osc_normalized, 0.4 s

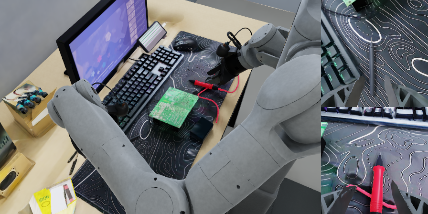R 258 -176 70, 62 3 -78, 5 -100 0, 46. L 406 168 85, -10 -39 -91, -80 58 -16, 28. Camera 70 574 852, 28 -56 -78, -90 -44 0

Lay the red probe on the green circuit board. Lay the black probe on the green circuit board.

[0.026, -0.015, -0.120, -0.004, 0.012, 0.000, -0.10, -0.009, -0.047, -0.149, 0.003, -0.004, 0.000, 0.33]
